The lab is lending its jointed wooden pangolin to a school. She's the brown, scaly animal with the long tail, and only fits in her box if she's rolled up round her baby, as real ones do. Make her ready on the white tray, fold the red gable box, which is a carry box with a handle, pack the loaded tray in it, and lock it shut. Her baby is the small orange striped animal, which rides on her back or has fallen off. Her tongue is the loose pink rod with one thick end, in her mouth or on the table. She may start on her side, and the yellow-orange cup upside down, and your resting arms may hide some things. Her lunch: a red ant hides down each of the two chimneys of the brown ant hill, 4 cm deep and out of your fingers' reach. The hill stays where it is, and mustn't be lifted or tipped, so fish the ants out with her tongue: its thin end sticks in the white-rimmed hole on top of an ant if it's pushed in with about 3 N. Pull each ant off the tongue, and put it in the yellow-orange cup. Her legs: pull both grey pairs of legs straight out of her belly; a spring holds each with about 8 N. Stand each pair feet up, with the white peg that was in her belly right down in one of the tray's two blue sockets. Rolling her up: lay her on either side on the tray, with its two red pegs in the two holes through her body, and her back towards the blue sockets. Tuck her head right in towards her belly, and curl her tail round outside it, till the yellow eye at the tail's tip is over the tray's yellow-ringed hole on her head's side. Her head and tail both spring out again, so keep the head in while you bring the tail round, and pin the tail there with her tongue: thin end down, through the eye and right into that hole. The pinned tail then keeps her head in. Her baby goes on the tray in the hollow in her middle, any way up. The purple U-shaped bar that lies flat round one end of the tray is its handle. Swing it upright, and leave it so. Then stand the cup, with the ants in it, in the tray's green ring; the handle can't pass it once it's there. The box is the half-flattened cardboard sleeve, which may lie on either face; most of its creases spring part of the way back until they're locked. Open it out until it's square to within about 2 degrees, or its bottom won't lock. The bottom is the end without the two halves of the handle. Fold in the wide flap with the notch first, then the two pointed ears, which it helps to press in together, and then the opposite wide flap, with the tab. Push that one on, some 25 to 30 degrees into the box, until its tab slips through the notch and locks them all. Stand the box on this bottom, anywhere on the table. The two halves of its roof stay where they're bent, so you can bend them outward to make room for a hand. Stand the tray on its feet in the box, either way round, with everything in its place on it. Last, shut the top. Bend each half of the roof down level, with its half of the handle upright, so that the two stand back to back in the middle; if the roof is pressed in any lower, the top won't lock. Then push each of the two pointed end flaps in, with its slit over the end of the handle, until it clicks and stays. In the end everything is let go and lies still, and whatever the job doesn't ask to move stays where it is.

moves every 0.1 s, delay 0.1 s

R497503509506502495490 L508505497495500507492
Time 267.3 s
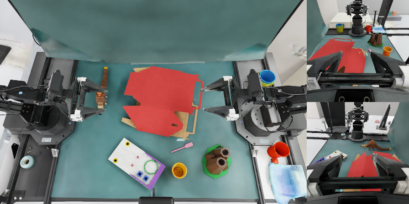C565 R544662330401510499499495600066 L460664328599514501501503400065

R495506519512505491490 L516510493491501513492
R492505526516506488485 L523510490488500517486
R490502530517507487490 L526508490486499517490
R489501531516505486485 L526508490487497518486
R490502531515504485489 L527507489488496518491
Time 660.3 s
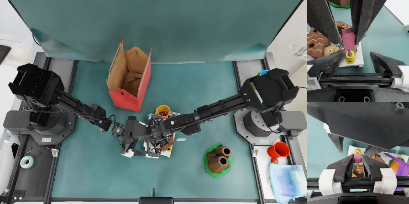C565 R496706304470595506507496600015 L498722299582548470464502407063

R503506500 L499509505500498503500
R504507501499500500490 L499509505500498503500
R504507501 L499509505500498503500
R504506501 L499509505
R503506501 L499509505500498503500
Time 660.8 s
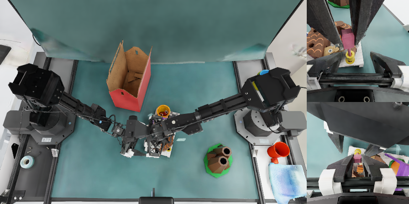C565 R496706305468595505506497600015 L498722299582548470464502407063

R504507501 L499509505500498503500
R504507501 L499509505500498503500
R504507501 L499509505500498503500
R504507500 L499509505500498503500
R504507500 L499509505500498503500
R504507500 L499509505
R504507500 L499509505500498503500
R504507500 L499509505500498503500
R504507501 L499508505
R504507501 L499509505500498503500
R504507500 L499509505500498503500
R504507501 L499509505500498503500
R504506500 L499509505
R504507500 L499509505500498503500
R504506500 L499509505500498503500
R504507500 L499509505500498503500
R504506500 L499509505500498503500
R504507501 L499509505
R504507500 L499509505500498503500
R505508501 L499509505500498503500
R506509501 L499509505500498503500
R507510501 L499509505500498503500
R508511501 L499509505500498503500
R507510501 L499509505500498503500
R507510501 L499509505500498503500
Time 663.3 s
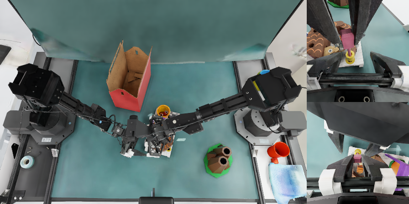C565 R496706305466594504506498600015 L498722299582548470464502407063

R507510501500501497490 L498510505501498503500
R506511501500501497490 L499509505500498503500
R506511501500501497490 L499509505500498503500
R506511501500501497490 L498509505500499503500
R507511501500501497490 L499508505
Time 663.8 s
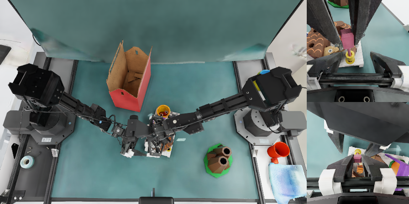C565 R496706305466594504506498600015 L498722299582548470464503407063

R507511500500501497490 L499509505500498503500
R506510501500501497490 L499509505500498503500
R507510501500501497490 L499508505500498502500
R506510501500501497490 L499508505500498502500
R507510501500501497490 L499509505500498503500
R507510501500501497490 L498509505501498503500
R507510501500501497490 L498509505501498503500
R507510501500501497490 L499509505500498503500
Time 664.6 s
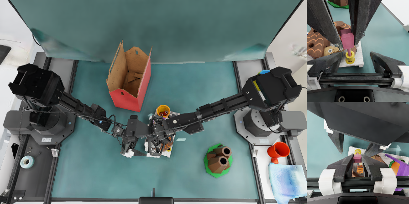C565 R496706305466594504506498600015 L498722299582548470464502407063

R507511501500501496490 L498509505500498503500
R507511500500501496490 L498509505500499503500
R505509501500501497490 L498509505500499503500
R504508501500501496490 L499509506500498503500
R503506500500501496490 L499509505500498503500
R502505500500501497490 L499509505500498503500
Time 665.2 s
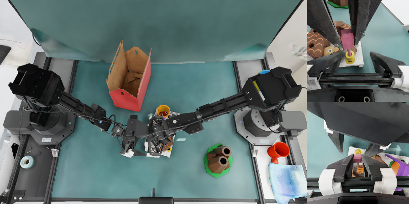C565 R496706305466594504506498600015 L498722299582548470464503407063

R502504500500500497536 L499509505500498503500
R503505500500500498536 L499509505500498503500
R502503499500500499528 L499509505500498503500
R501501499500500500509 L499509505500498503500
L499509505500498503500
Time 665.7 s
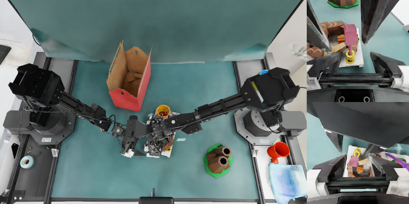C565 R496707305469595504507498600049 L498722299582548470464503407063

L499509505500498503500
L499509505500498503500
L499509505500498503500
L499509505500498503500
R502491499 L499509505500498503500
R504482499 L499509505500498503500
R505472499 L499509505500498503500
R503463499 L499509506500498503500
R506455499499500503500 L499509505500498503500
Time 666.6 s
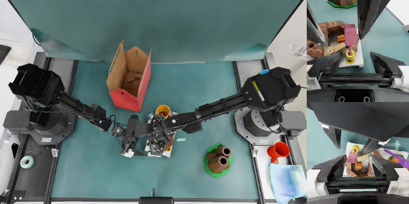C565 R499705306472596505507496600049 L498722299582548470464503407063

R511453499499500503500 L499509505500498503500
R516452500499499503500 L499509505500498503500
R519451500499499503500 L499509505500498503500
R523454500499499503500 L499509505500498503500
R525457500 L499509505500498503500
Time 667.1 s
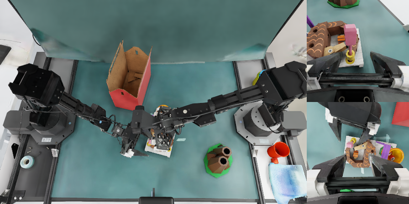C565 R504689308471596506508497600049 L498722299582548470464503407063

R518471499 L499509505500498503500
R510483497 L499509505500498503500
R505492497 L499509505500498503500
R503495496 L499509505500498503500
R503494496 L499509505500498503500
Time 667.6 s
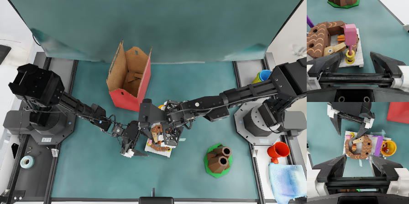C565 R509682309470595505509497600049 L498722299582548470464503407063

R503494496 L499509505500498503500
R503494496 L499509505500498503500
R503494495 L499509505500498503500
R502494496 L499509505500498503500
R502496497 L499509506500498503500
R501496497 L499509505500498503500
R501496497 L499509505500498503500
R501496497 L499509505500498503500
R501496497 L499509505500498503500
R501496498 L499509505500498503500
R501496498 L499509505500498503500
R501498499 L499509505500498503500
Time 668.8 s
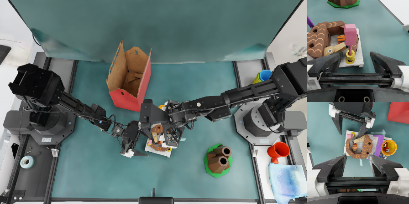C565 R510681308470595505508498600049 L498722299582548470464503407063

L499509505500498503500
L499509505500498503500
L499509505500498503500
L499509505500498503500
L499506504500498503500
L498505503500498503500
L499502503500498503500
L499500503
L499498501
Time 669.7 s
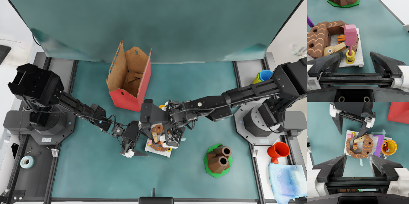C565 R510680308469595505508498600049 L498722299582549470464502407063

L500496501
L496494502
L493491503
L490489504
L490487505
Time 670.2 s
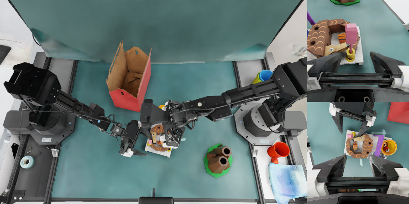C565 R510680308469595505507498600049 L496721300581552471465501406063

L487485507
L484483508
L480478509
L478475510
L477472513501500499500
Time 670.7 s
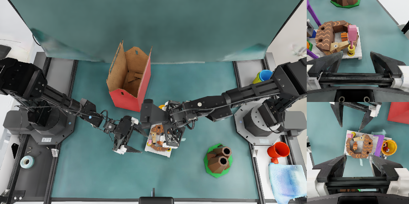C565 R510680308469595505507498600049 L490714302581551471465501406063

L476472514503500499500
R501485516499501503488 L476463521509497498490
R503469532498503507488 L475455527514494496490
R503458546497505510480 L474450531515493496483
R504456554498506511486 L474451530512492497488
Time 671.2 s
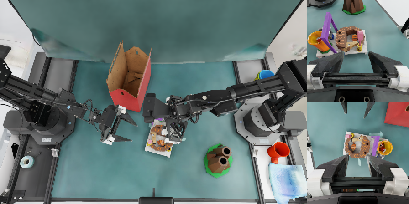C565 R511674312464593503507499600036 L480697311584550480470514406053

R501460555499507510479 L475451531510492498484
R499463555499507510485 L476451533510492499489
R493471550500506508490 L481455529507494499484
R489476546500506507500 L485459525504495500489
R488480542500506506500 L487463521501494500494
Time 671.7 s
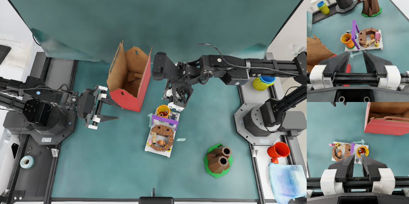C565 R511659334453588506514502599011 L470677324587549497479531407028

R490488529500504504500 L493474513500496500500
R487493530500504503500 L494475516501496501488
R483497533501504503500 L493473521502496503488
R480497541501505503500 L490467527502494503493
R485498533500505502500 L494476519501495502500
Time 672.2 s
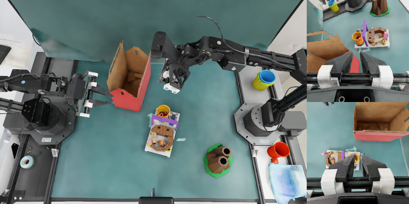C565 R507653347448585509519501598011 L464666332586551504485533407014

R485499533500504501500 L495480521500495504500
R482499535501503502500 L495481527500495507500
R480499541501504502500 L492478537500492509500
R485500533501504501500 L496484526499494506500
R483502527 L497488526497495507500
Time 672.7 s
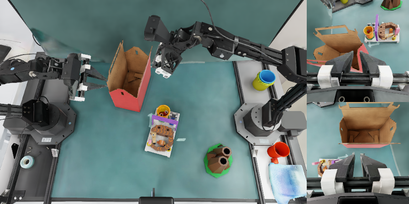C565 R502651360446583513523500597011 L460657344581558513491533406014

R479505523501501501500 L498490530496495509500
R476507525501500501500 L496489541496492511500
R483506521 L499492530497494508500
R483507518500500501489 L500493529495497507500
R478509514500499501489 L499494532494499508500
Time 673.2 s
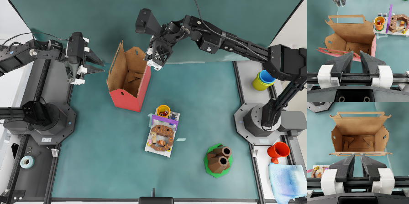C565 R495653368445582514523498597007 L457654356571568516494529404014

R475511514500499501500 L497492542492497509500
R481509512 L498495530494497506500
R490505510 L505498525493502506494
R495502507 L510500522492506505494
R496501507 L510502524490506506500
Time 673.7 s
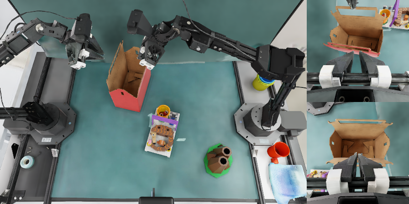C565 R489655370444582513521498598000 L456653368562577510492519402009

R497502507 L508501519492504504500
R497502506 L510502513494505503494
R497502507 L511502509495505502494
R497502507 L511501508495505501500
R497502507 L510501507496505500500
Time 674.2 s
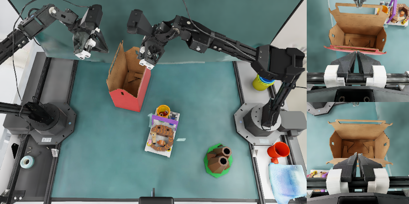C565 R489655370444582513521498598000 L459654374557582498484508402000

R497502506 L509502508496504500500
R497502507 L509500507496504500500
R497502507 L509500507496504501500
R497502507 L507499506497503500500
R497502507 L505499504
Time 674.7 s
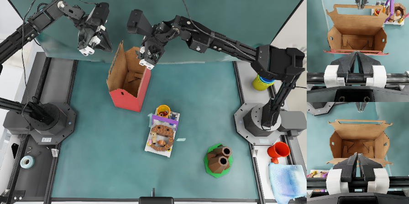C565 R489655370444582513521498598000 L461656377555583490479502402000

R497502507 L503498502
R498501505 L503498502
R499501502 L503497502
L503497502
L503497502
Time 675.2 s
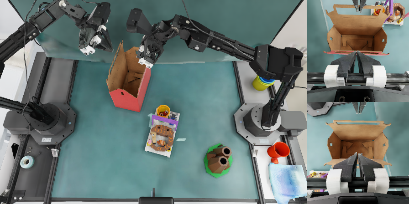C565 R488656371444582514522498598000 L462656377554583489478501402000

L502497502
L503498502
L502497502
L502498501
L502498501
L502499501
L502498501
L502499501
L501498501
L502498501
L502498501
L502498501
L502498501
R501509500500501500500 L511505498
R502517498500503500500 L519512496
R503522497 L523518493500502500500
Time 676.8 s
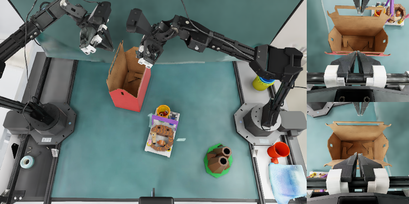C565 R487657372444581514522499597000 L463657378555583490479502402000

R503518498 L521523492
R502512497 L513523495
R502511497 L508524497
R507509494 L498518499
R513507494 L491512500
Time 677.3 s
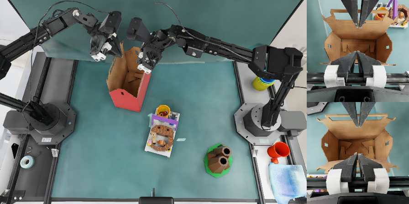C565 R487666372445582515525499597000 L469665376555583489477503403000

R518503493 L485508501
R520501492 L482505503
R515500494 L481503503
R509498495 L481504503
R505497497 L481504502
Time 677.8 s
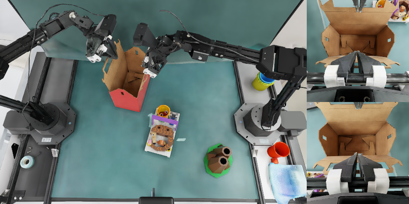C565 R492670371445582515525499597000 L464668377554583489476502403000

R504497497 L481504502
R509499497 L483506502
R514503494 L485509501
R517507494 L486510500
R518507494 L486511501
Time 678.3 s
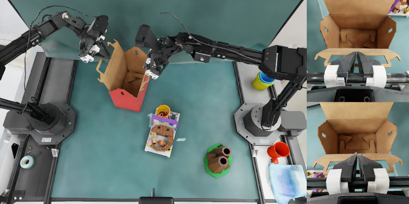C565 R494671370445582515525499597000 L456671379554583489476502403000

R518508494 L487511501
R517508495 L487511501
R512505496 L492508500
R511505497 L493507500
R511505497 L494507500
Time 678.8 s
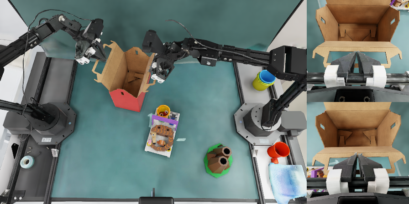C565 R499675368444582515524499597000 L451675380554583488476502403000

R511506497 L493507500
R511507497 L494507500
R511508498 L494507499
R511507498 L494507500
R509504498 L495506500
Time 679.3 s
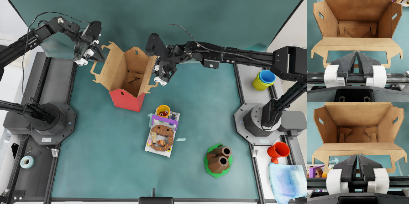C565 R501678367444582515524499597000 L449678381554583488476502403000

R508502499 L497503499
R506500499 L498502499
R505500499 L499501498
R506500500
R505499500
R505499500
R505499499 L500501498
R505499500
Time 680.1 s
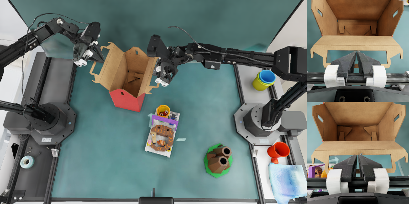C565 R502679367444582515524499597000 L448679381554583488476502403000

R505499500
R505499500
R505499500
R505499500
R505499499
R505499500
R505498500
R505499500
R509486499 L495486501
R513473498 L491472502
R516463497 L490460502
R516458497 L491457501
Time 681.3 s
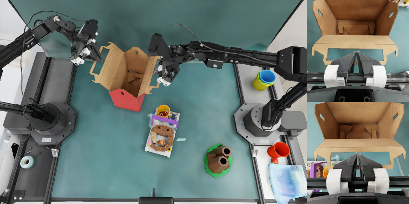C565 R504675366445582514524499597000 L446675380555583487476501403000

R517465498501500504500 L503465489501502502500
R518473497501500508500 L513473478501504504500
R518479498502500510500 L522479470502507505500
R520488496502499511500 L526483465502509505500
R522493496502499511500 L526485467502508505500
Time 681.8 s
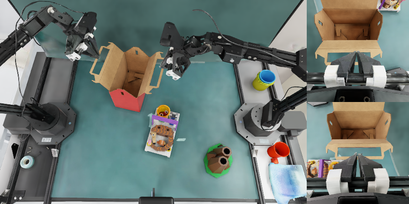C565 R510662365437576515523499597000 L449663373550585485473499404000

R523494495502500512500 L526486467502508506500
R517497497501501508500 L518490478502506504500
R516499497502501508500 L520493478501506504500
R519501497502501509500 L523496477501505506500
R521498496503501512500 L529495470501507507500
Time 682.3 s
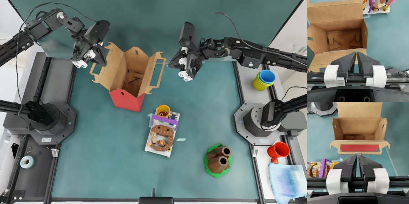C565 R517659363426565517522500598000 L458659361543589482465498406000

R516500497502501508500 L522496477501506505500
R516502497502501508500 L522498479501504505514
R518502496503501509500 L526501480502503506508
R520500496504502511500 L532502473502504508505
R515502498502502507500 L524501478501504505500
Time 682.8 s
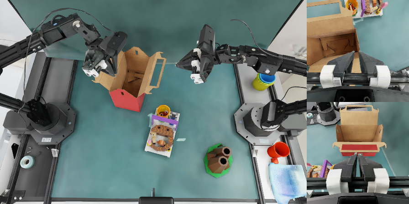C565 R524655361416550520523498597000 L468659350533592480459495409008

R508506500 L524503481502502505505
R504509501 L527505482503500506505
R502510501 L533508476503501508500
R502510501 L525505480503502505500
R502509501 L525505482504500504508
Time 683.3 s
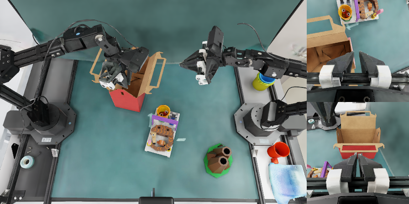C565 R526654360413545522524498597000 L479662341523595481457492410011

R502509501 L528507482504498504508
R502509501 L533509478505498505505
R502509501 L525505481504500503500
R502509501 L525505481504498502507
R502509501 L528505481505496502507
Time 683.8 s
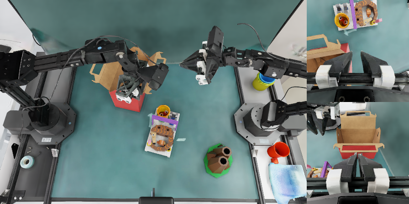C565 R527654360413545522524498597000 L489666333517598485460493409019

R502509501 L533508477506496502505
R502509501 L525504480505498501500
R501507501 L524506482505496501508
R501506501 L528510484506493501508
R500504501 L533514481507492501505
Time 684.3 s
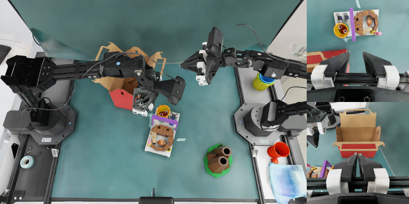C565 R527656361414546522524498597000 L500671325513599492467497406030

R500503500 L523507484505496499500
R500502500 L517511490503499499500
R500503500 L516516496502499498500
R499502500 L513512500502498498500
R499502500 L510512502502499497500
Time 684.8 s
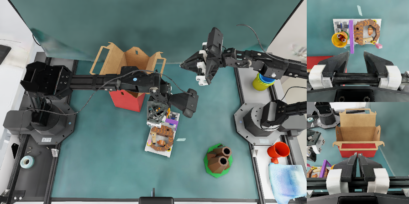C565 R527656361414546522524498597000 L508679321511599497472500404032

R499502500 L507513503502500498500
R499502500 L506518504
R499502500 L504511503
L503509505
R499502500 L503508506
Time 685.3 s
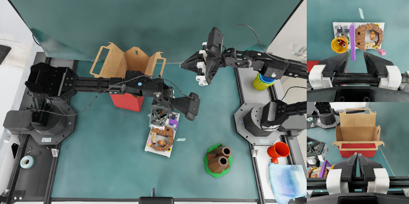C565 R527656361414546522524498597000 L511686321512599497472500404032

R499502500 L503508506
L502507506
L502506505
R500502500 L502506504
L503506504
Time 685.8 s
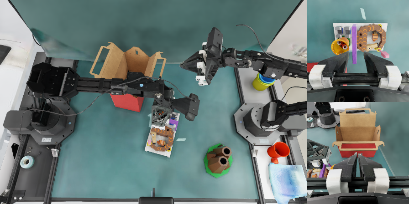C565 R527656361414546522524498597000 L512690322512599497473501404032

L502504504
L501501504
L501499504
L501498503
L501498502
